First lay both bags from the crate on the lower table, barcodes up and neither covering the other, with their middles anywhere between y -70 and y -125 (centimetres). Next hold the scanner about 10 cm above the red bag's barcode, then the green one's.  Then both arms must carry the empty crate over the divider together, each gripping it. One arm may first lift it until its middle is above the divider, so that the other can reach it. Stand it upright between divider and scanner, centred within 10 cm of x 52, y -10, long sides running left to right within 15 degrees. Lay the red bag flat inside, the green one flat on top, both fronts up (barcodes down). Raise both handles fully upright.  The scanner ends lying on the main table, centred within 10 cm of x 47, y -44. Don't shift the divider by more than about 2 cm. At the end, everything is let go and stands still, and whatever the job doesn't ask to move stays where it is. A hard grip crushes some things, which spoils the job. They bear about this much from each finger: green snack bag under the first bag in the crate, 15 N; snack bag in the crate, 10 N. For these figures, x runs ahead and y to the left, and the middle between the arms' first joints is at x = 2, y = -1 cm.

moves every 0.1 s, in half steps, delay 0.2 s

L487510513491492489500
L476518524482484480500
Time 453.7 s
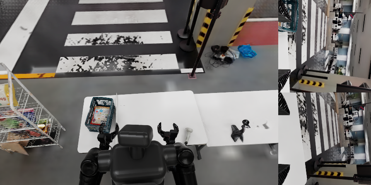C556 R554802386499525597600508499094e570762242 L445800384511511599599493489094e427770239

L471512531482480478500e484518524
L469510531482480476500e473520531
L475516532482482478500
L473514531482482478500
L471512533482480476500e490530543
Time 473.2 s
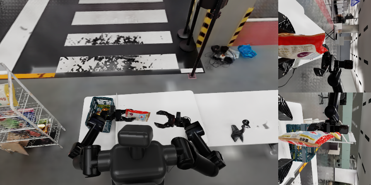C556 R528802392404514524524496597078e610769297 L493806399598516508508500400049e405780312

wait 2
R471506507
R442510514
R447502511
R447500511502496500500
R444504515
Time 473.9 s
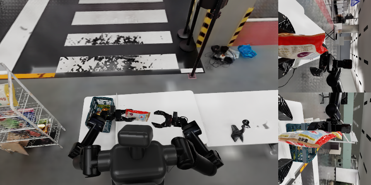C556 R521804393404514524524496597078e607772299 L493806399598516508508500400049e405780312

R446502513
R457502510
R465502509
R471502507
R475502508
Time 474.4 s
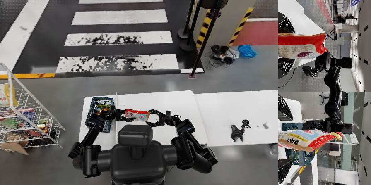C556 R509805396404515523522495597078e602776304 L493806399598516508508500400049e405780312

R479502506
R483500504500500498500
R485500505500500498478
R483498504500500500478
R483500504500500500482
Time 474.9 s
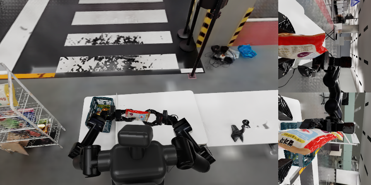C556 R505806397404516523522495597075e600778305 L493806399598516508508500400049e405780312

R488500503500500500492
R494498503
R496498502
R498498502
hold
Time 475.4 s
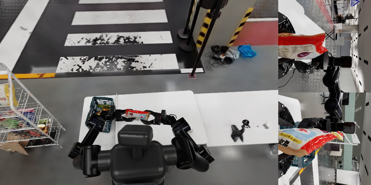C556 R503806398404516523522495597055e599779306 L493806399598516508508500400049e405780312

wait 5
R500500500500498500495
R500500500500498500495
R500500502500500500494
R500500500500500502494
R500500498500500502494
R500500498500500500494
R500498498500500500494
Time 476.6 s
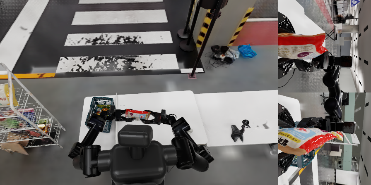C556 R503806398404515523522495597049e599779306 L493806399598516508508500400049e405780312

R498498498500500500494
R498498500500500500494
R498498500500500500507
hold
hold
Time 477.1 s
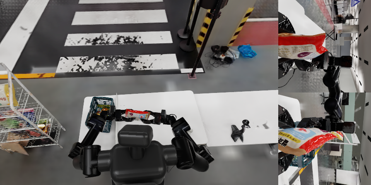C556 R503806398404516523523496597046e599779306 L493806399598516508508500400049e405780312

hold
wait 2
L500500498500500500530
L500500498500500500530
L500500500500500500523
L498502502500500500509
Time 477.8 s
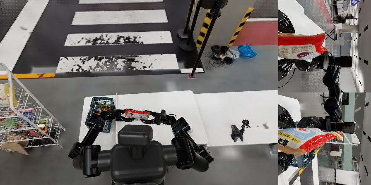C556 R502806398404516523522496597046e599779306 L493806399598515508508501400070e405780312

L498500500
L500500500
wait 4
R514502501
R528504503
R552510505 L476498498
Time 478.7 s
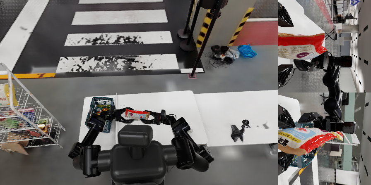C556 R503806398404515523522495597046e600778306 L493806399598515508508501400078e405779312

R568514505498502500500 L452494495
R576516507492514503500 L436492498
R576514507487524509500 L436490498
R574514501483532510500 L434490497
R574512501479538512500 L434492497
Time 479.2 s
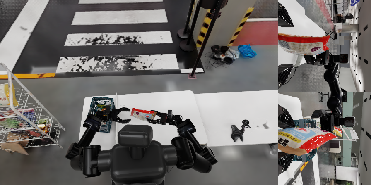C556 R518808399406513530531501595046e603776301 L482804398599515507507500400078e401777310

R573512497477538514500 L440494498502496504500
R573512497477538514500 L446496499501494508500
R573510497477538514500 L454496497505494513515
R571510497479538514500 L460498500507492515515
R571510497479538512500 L466500499506492519512
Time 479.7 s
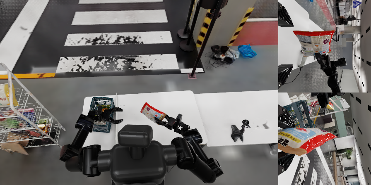C556 R537810401420511559560524576046e605772285 L468803397597521511511502401081e393772306

R573510497477538514500 L468502499506492521505
R572508499479536514500 L472500499508492521500
R570508499479536514500 L472502499508490523500
R573508497481538514500 L472502497508490523500
R573508497481538514500 L472502497508492523500
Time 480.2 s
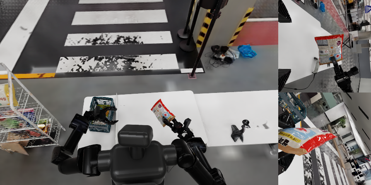C556 R556813402443516581577546545046e603768272 L459804398590537521518511402093e385765301

R573512495480538516500 L472502497508492523500
R573510495484536517500 L474500499508490523500
R575512491486538517500 L474502499508490523500
R575514491486538517500 L474502499508492523500
R575516489488536519500 L472504501508494523500
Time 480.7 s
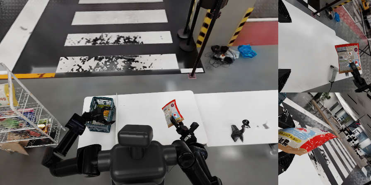C556 R575816401471524593578562509046e597767262 L451805398578553532524522405093e378756296

R575516489490536519500 L472504503508494523500e487476487
R580520486492538519500 L469506505506492523500
R582520484496538522500 L471504507506492523500
R584524482498540522500 L469506509506494523500
R584524482500540522500 L471508511506496523500
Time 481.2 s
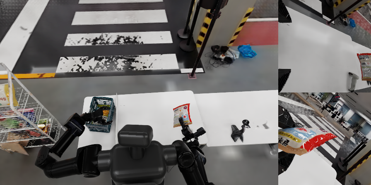C556 R595820398497529596563575479046e588769257 L443807400563567541525532409093e374749294

R585526478502538522500e486506499 L468512515506496523500
R587528476506538523500e496504504 L468510517504498522500
R581536472506538523500 L466514523502500524500
R581538472506538525500 L463516529502500524500
R585532472508540525500e490514515 L462522536500502524500
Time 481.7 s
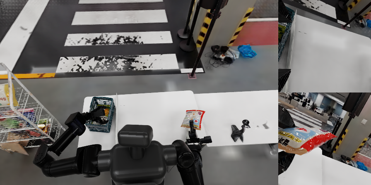C556 R616827392525529592535586463046e582772257 L433811404546577545519540411093e374747296

R591530473508540523500e502512518 L458526540498502524500
R581534474508538521500 L457526544498502524500
R581532474508538523500 L455528546496504524500
R585530474508540523500e503516528 L457528546496504524500
R589528473508540523500e515514532 L455528546497504526500
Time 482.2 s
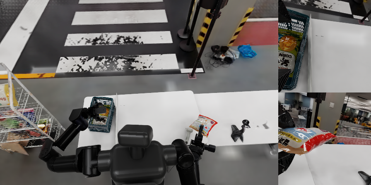C556 R638836385549532581500593463046e578777261 L422817414528586542508541409093e377752305

R583530478508536521500 L457528544497504526500
R585530474508538523500 L455528546496504524500
R589530473508542523500 L455528546496504524500
R587528472510540521500e522514546 L453528546495504526500
R552514487507524513500e526502527 L475518526497504514500
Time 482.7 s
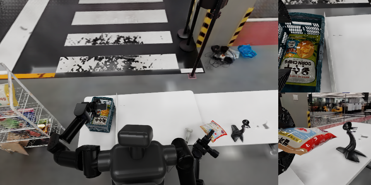C556 R662845376569541560465591478046e578782270 L409825426507592538494539408093e382755317

R518500500 L493504509
R498500504
hold
hold
hold
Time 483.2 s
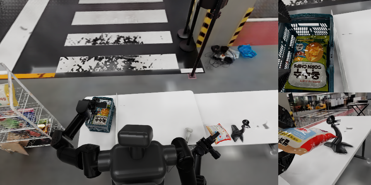C556 R666846375571543556461590481046e580783275 L407827429504593537491537408093e385757321

R504524496 L495514489500484500500
R509546495 L490528479498468502500
R509562491 L497536472496464502500
R509560493e522500522 L497534472498464500500
R509560491e526498525 L495534473498464500500
R507560493 L495534473498464500500
R507562493498498500500 L495534473496464500500
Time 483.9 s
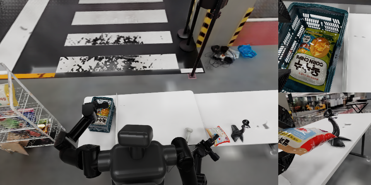C556 R669859373572542556461590482046e582784279 L403834423491593535521536409093e389762320

R509562493 L493536471496464502500
R509556493 L491536473498462502500
R507552493 L493538473496462500500
R504540496 L491536473496464502500
R502530498 L486532475498462502500
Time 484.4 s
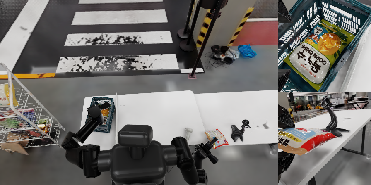C556 R670873372571542557462590481046e585785288 L401843416480594527550534420093e398769323

R500524502 L488532477498462502500
R500522500 L488534477498462502500
R500520502 L488534477498464502500
R500520502498500500500 L486536477496466502500e561526514
R500518502490496497514 L488542477494468501500e567524517
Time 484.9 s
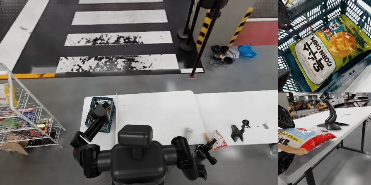C556 R671879371571542556462590481046e586786295 L398851410471594516573533440093e409774328

R500516502482492496510 L493552467492468501500
R502510500486494501523 L489554469492472503500
R502504504492496503517 L492558475492476503500
R502502502494498503512 L494562475492480503500
R502502500494500503505 L498562476490484503500
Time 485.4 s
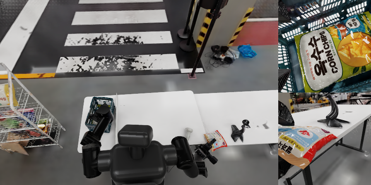C556 R671882372569547555463588471067e587786297 L395864404465594503585533458093e424777333

R487500489495500506500 L500552482492490501500
R472500477495500506500 L501540488496494500500
R465504466495500506500 L499532492
R469502473 L500526496
R476500478498500502500 L500520496
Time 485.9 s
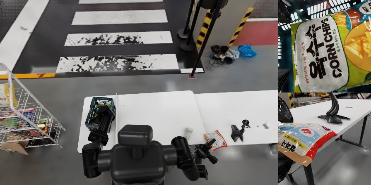C556 R666882368567553553459585467071e587785291 L395876401463593497587533463093e435773341

R485502484e506494478 L500512498
R489500487e510492483 L500510498
R487500491496496502500 L500510498
R483504488 L502510498
R487502489 L502510500
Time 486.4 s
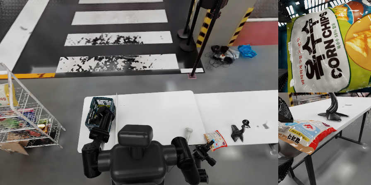C556 R663882365566554552458584466071e586784285 L395879401463593496587533463093e436770345

R485504488 L502510500
R485504486498500502500 L500508498
R489502489 L500506498
R495502493 L502504498
R498502498
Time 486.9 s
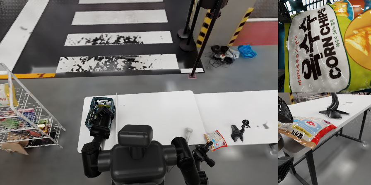C556 R660882363565556552457583465071e585784282 L395881401463593496587533463094e438766348

R498502498 L502502498
R498502498 L502502498
R498502498 L502502498
R498502498
hold
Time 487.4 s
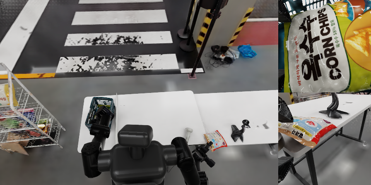C556 R660882363565556551457583465071e585783280 L395881401463593496587533463094e437767348

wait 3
R496484498 L499504508506502499500
R494466497 L494504518512504499500
R494456497 L490500519512504499500
R500500500 L500500500500500500500
R500500500 L500500500500500500500
L504500502
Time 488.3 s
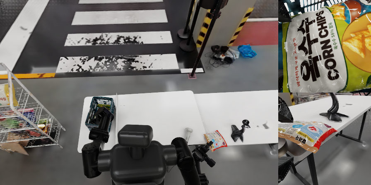C556 R659878362565556551457583465071e585782277 L395881403464593501587533464095e435771344

R502488504
hold
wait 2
R500482498 L495496508504502500500
R496464498 L493494513508506501500
R492456497 L490484515508506503500
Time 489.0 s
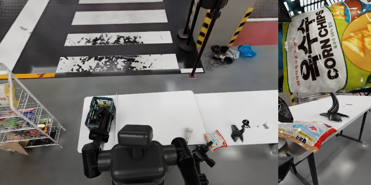C556 R658877362565556551457583465071e585782275 L395881403465594501587533464094e435772342

R492456497 L492476515506504503500
R492456497 L494468518506502501500
R492456497e515478471 L494462520506502501500
R492456497e519476474 L496460522506504503500e473502489
R490456501 L500458524506504503500e474498495
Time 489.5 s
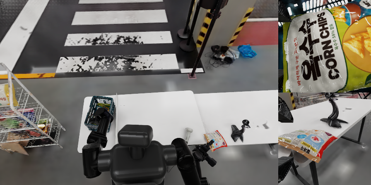C556 R657865361566556551457583465071e585778268 L394876406466594506586534463094e431777337

R488458499 L499456528504504502500
R490456499 L503458530
R490458499 L503458532502506502500
R486460501500498500500 L502458536502510502500
R482462502 L502460538502516500500
